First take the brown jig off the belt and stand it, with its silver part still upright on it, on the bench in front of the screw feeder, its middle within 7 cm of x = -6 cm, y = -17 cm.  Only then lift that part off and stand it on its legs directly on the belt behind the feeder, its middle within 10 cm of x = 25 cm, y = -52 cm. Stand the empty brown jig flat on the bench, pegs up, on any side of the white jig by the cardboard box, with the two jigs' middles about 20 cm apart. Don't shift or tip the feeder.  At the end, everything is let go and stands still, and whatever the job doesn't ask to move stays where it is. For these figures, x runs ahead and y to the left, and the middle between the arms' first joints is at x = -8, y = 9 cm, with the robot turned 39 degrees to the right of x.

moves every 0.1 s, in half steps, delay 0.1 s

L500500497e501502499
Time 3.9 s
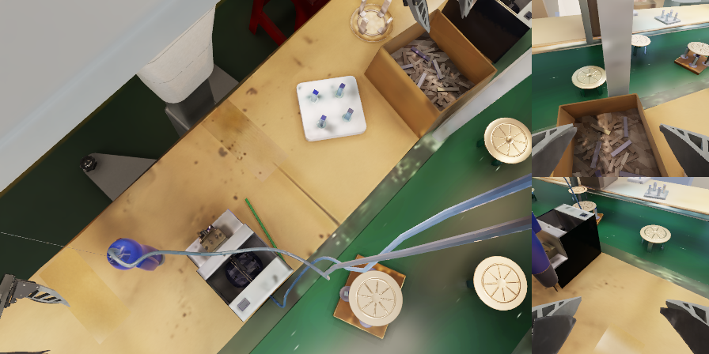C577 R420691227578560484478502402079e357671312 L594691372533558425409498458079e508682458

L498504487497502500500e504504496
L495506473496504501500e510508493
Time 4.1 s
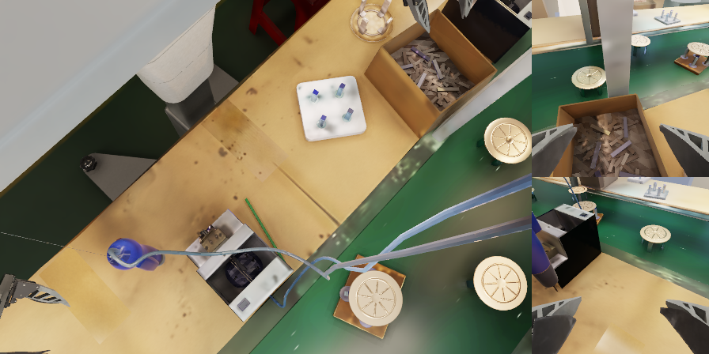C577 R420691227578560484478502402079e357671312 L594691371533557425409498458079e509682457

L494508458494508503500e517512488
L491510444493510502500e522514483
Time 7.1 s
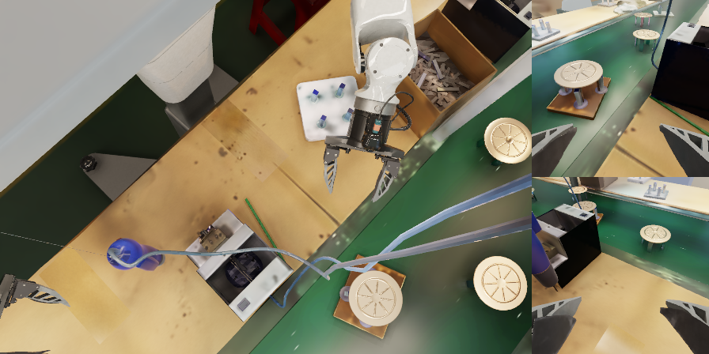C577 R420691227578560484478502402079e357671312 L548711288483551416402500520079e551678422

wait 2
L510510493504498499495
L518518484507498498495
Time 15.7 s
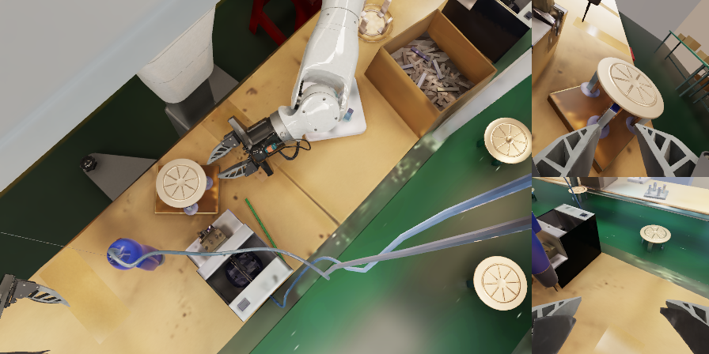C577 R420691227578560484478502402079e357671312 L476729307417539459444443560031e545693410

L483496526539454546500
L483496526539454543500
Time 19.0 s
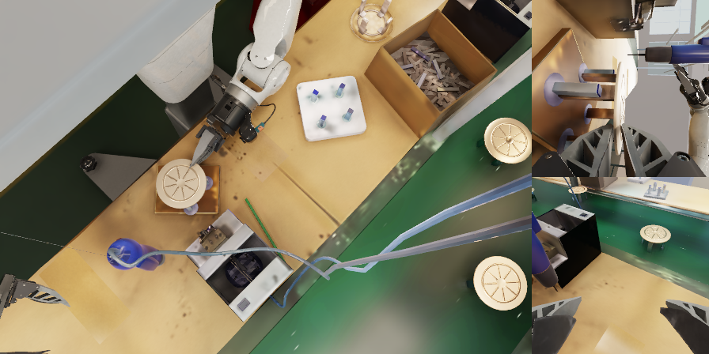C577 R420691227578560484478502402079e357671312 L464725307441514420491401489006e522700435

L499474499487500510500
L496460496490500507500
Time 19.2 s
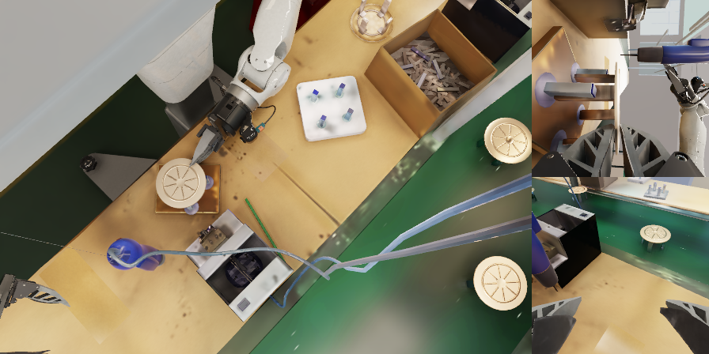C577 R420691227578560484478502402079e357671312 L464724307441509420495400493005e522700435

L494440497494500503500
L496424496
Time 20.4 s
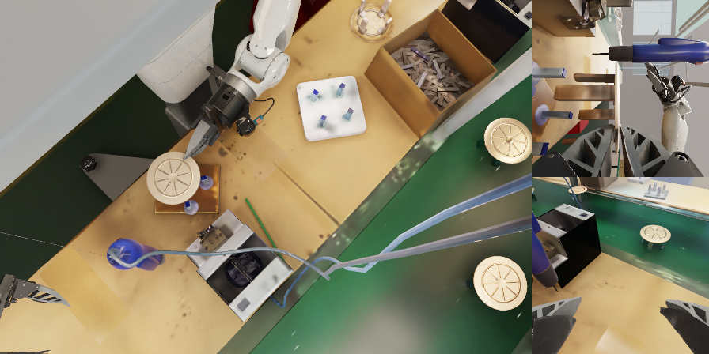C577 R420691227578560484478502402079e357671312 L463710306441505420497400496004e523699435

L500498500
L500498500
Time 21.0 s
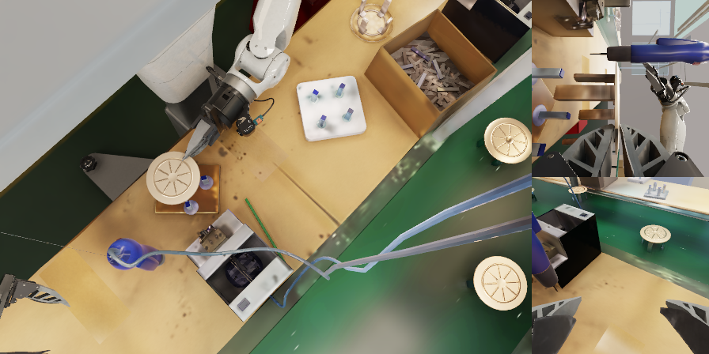C577 R420691227578560484478502402079e357671312 L463710307441505420497400496004e523698436

L557496539504502496497
L577494555504502496497
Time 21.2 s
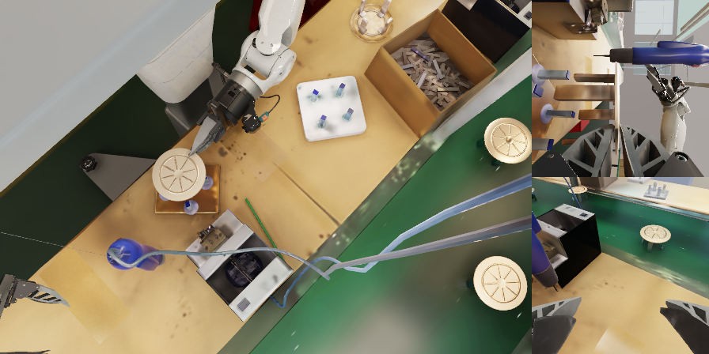C577 R420691227578560484478502402079e357671312 L467710309440507420496400495004e526694438

L599498556507498493497
L611498549507498493497
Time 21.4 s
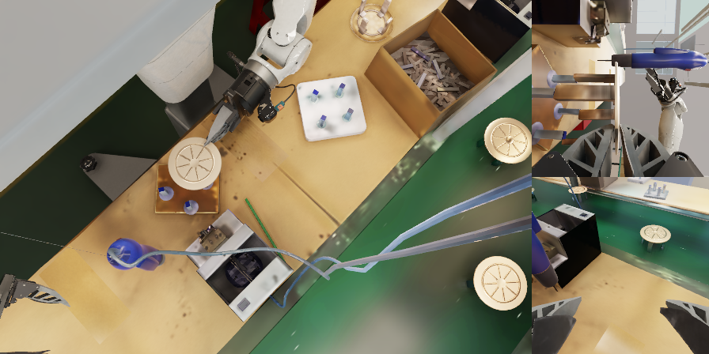C577 R420691227578560484478502402079e357671312 L476709315440509420495400493004e532685443

L616500515507494493497
L620508482507488493497
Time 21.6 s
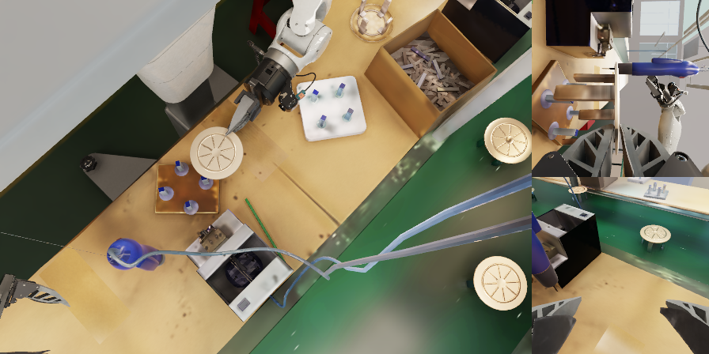C577 R420691227578560484478502402079e357671312 L487708319441511420494401490004e537676446

L611508446503484494497
L605510423503482497497
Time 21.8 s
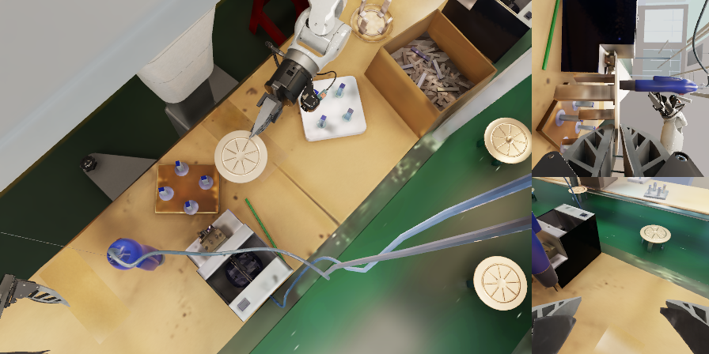C577 R420691227578560484478502402079e357671312 L502710314447515417492401487004e539675444

L599506409500482500497
L597506405499482499497
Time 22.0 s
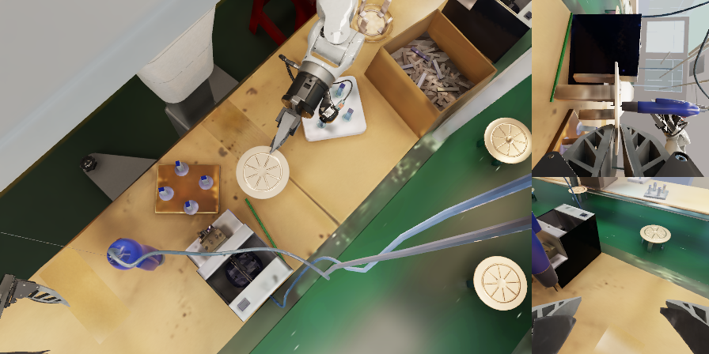C577 R420691227578560484478502402079e357671312 L509710308451515414493401486004e539680440

L595506405500480497497
L593506406501480499497
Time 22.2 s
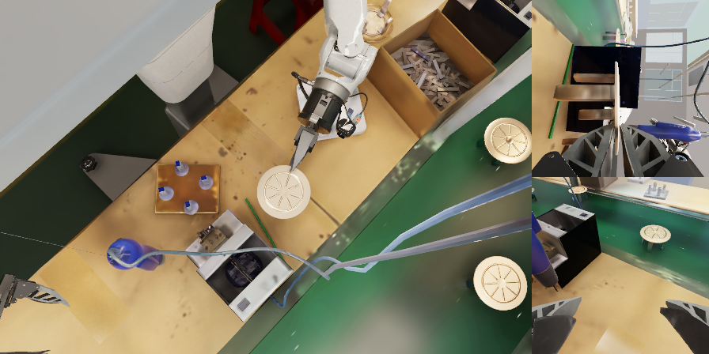C577 R420691227578560484478502402079e357671312 L519711298457516411493401486004e539687434

L596506406500480500497
L596508406500482500497
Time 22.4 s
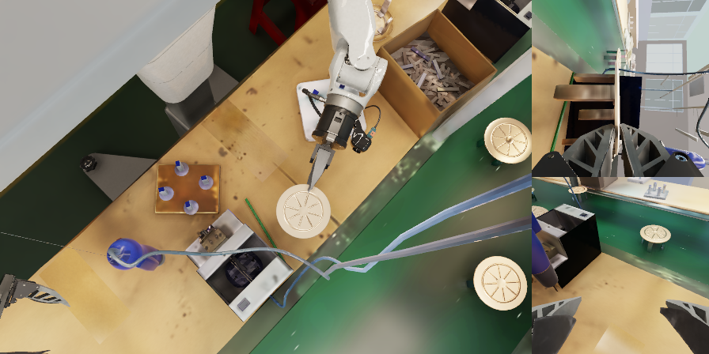C577 R420691227578560484478502402079e357671312 L528712289463516408494401485004e539692426

L595510405501482499497
L592508402501480499497
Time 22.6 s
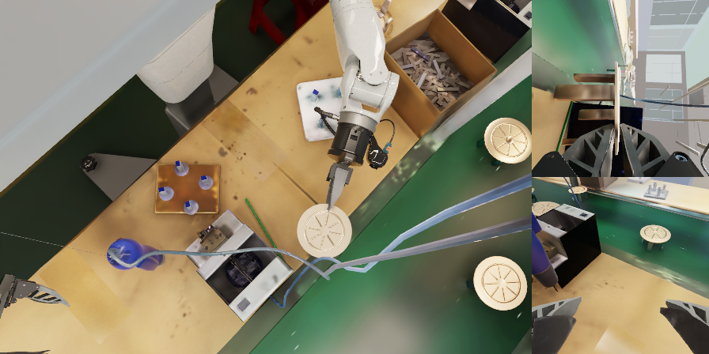C577 R420691227578560484478502402079e357671312 L537713279469516406495401485004e540695418

L576510393501480499497
L560514386501482499497
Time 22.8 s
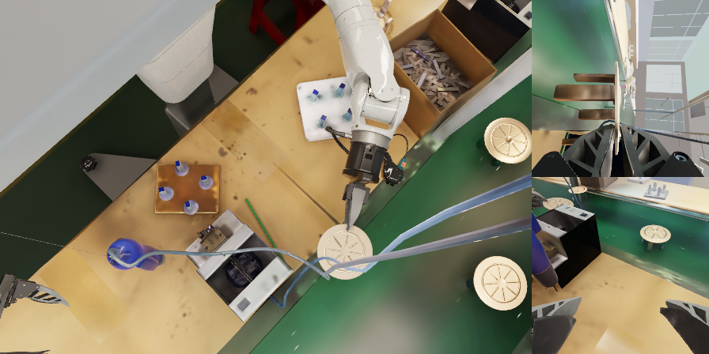C577 R420691227578560484478502402079e357671312 L546714269476517404496401484004e541698408

L525516379501488501497
L498516376501490501497
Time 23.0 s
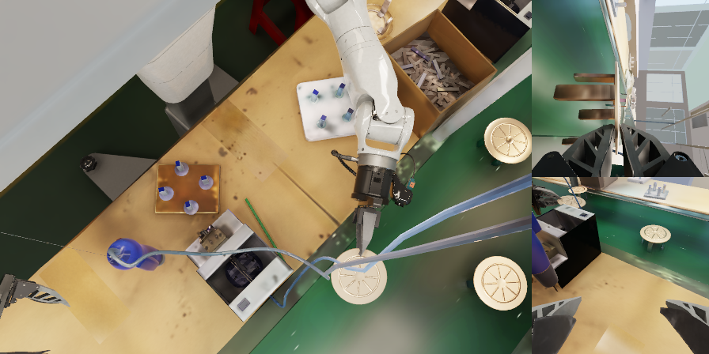C577 R420691227578560484478502402079e357671312 L552716254483517403497401483004e540699393

L461516382
L439516391
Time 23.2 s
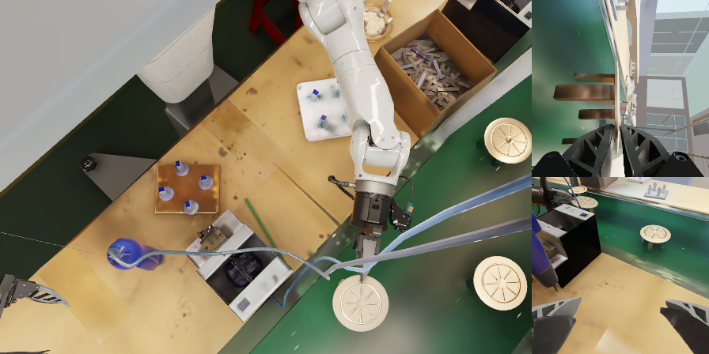C577 R420691227578560484478502402079e357671312 L549717244485517403497402483004e538700384

L430518402
L432516409
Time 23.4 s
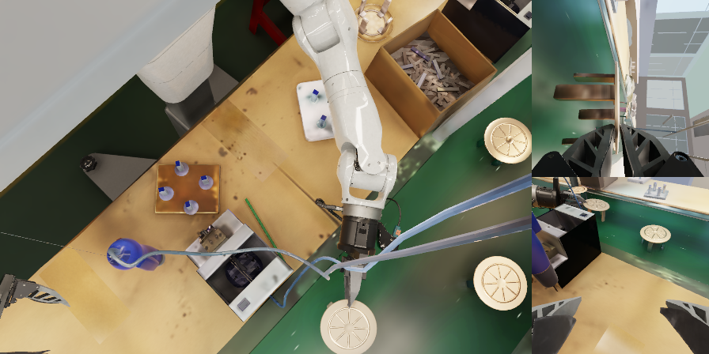C577 R420691227578560484478502402079e357671312 L542718233485517403498401483004e534699374

L448520430
L462526447
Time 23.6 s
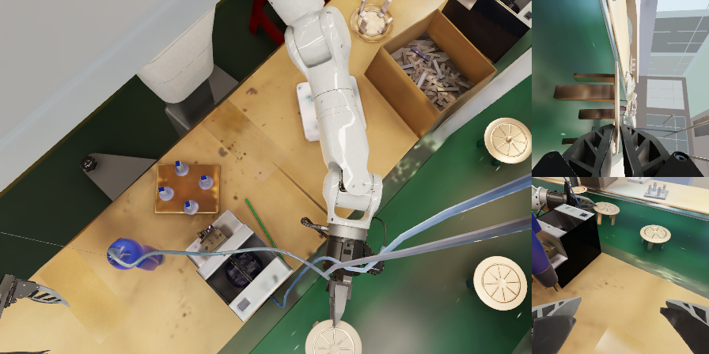C577 R420691227578560484478502402079e357671312 L536720225485517403498401483004e530698366

L484534473
L496532490
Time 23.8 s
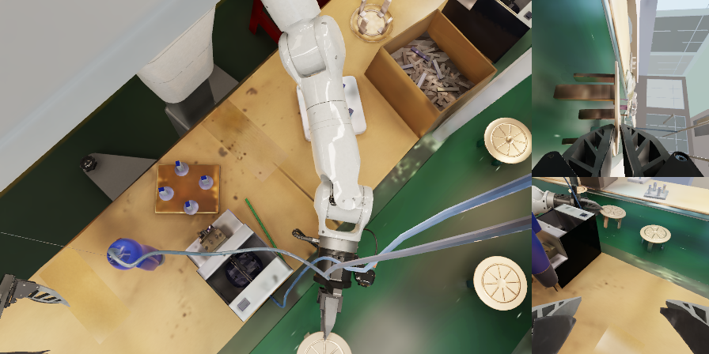C577 R420691227578560484478502402079e357671312 L532722220485517403498401483004e527697361

L503526500
L500518500
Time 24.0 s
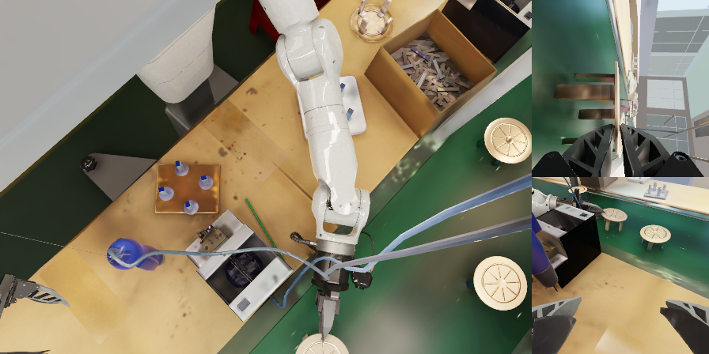C577 R420691227578560484478502402079e357671312 L532725219485517403498401483004e526696359

L497508500500500500540
L497504500500500500540
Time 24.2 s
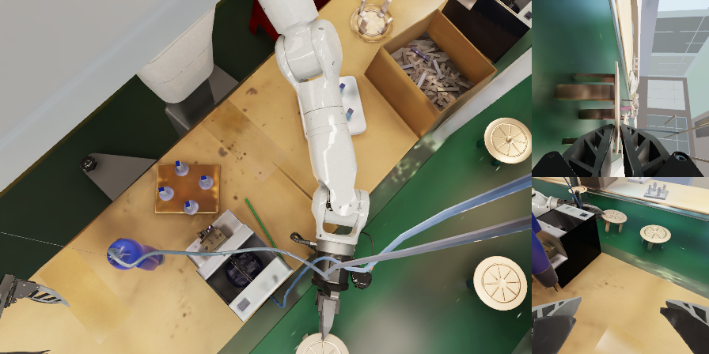C577 R420691227578560484478502402079e357671312 L532727219485517403498401483014e526696359

L497502500501500499540
L499504501501500499522
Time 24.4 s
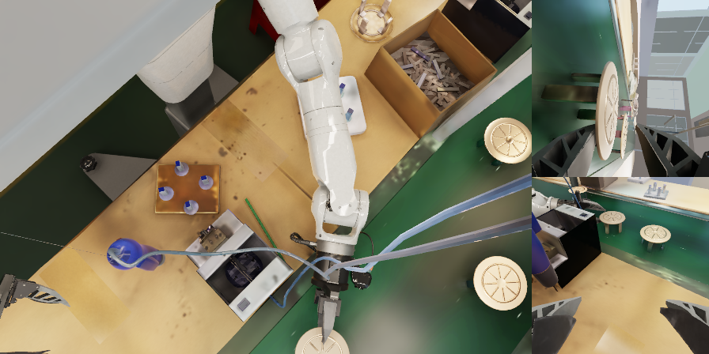C577 R420691227578560484478502402079e357671312 L532726219486517403498401483040e526696359

L499504501501500499509
L501508501
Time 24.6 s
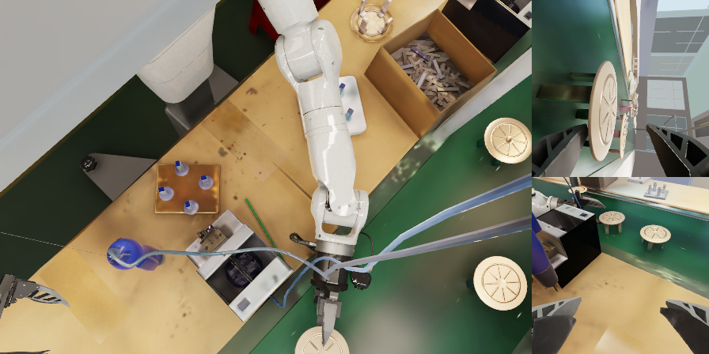C577 R420691227578560484478502402079e357671312 L532726219486517403497401483055e526696359

L501506501
hold
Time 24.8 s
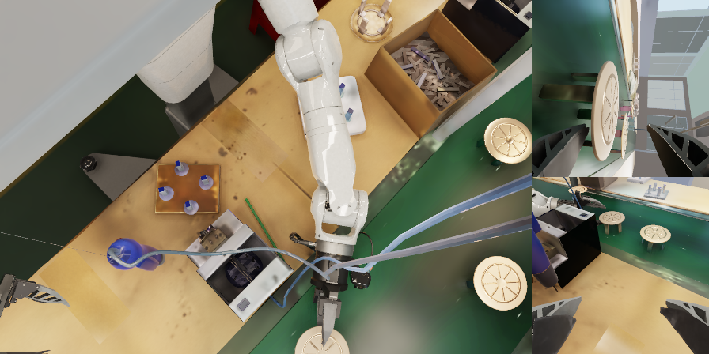C577 R420691227578560484478502402079e357671312 L532727219486517403497402483055e526696359

hold
hold
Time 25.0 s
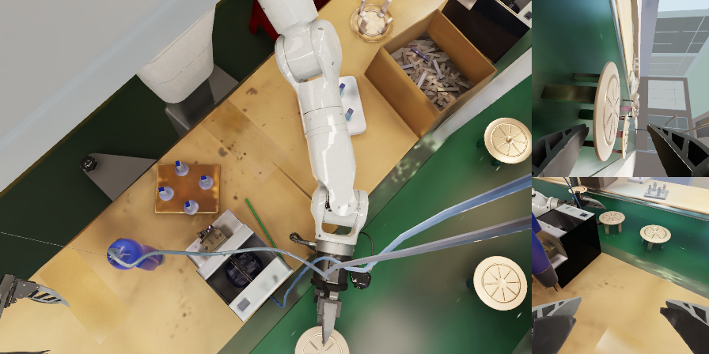C577 R420691227578560484478502402079e357671312 L532727219486518403497402483055e526696359

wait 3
L502498516
L503496531
L512490562500502497500
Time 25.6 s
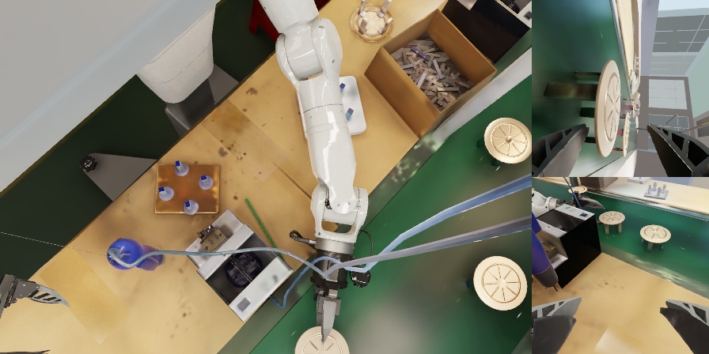C577 R420691227578560484478502402079e357671312 L532727221485518403497402482055e527698362

L516484587500506494500
L527478607501516476500
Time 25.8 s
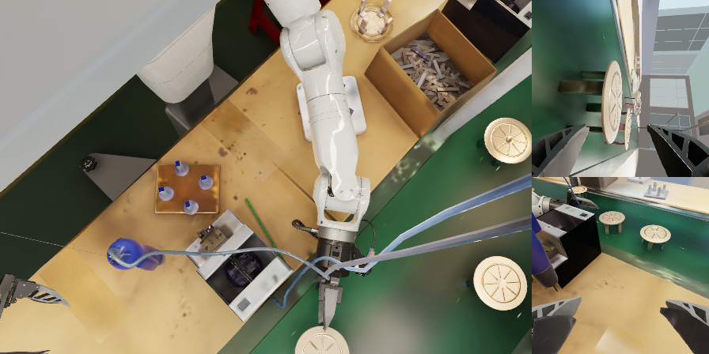C577 R420691227578560484478502402079e357671312 L534726229485519403495402482055e530700369

L529474614502528460500
L533470615502532452500
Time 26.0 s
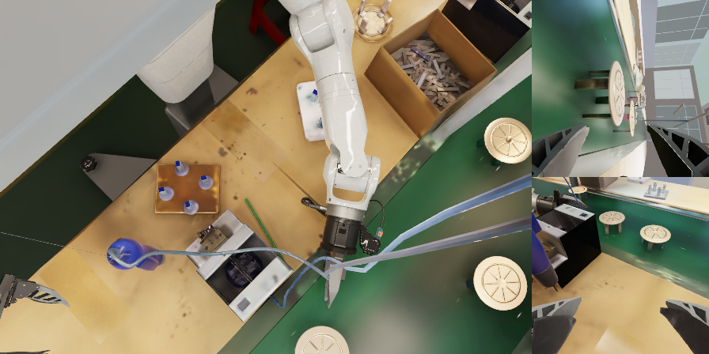C577 R420691227578560484478502402079e357671312 L537725240480522405483403482055e536700380

L533470613502532452500
L520472609498536451500
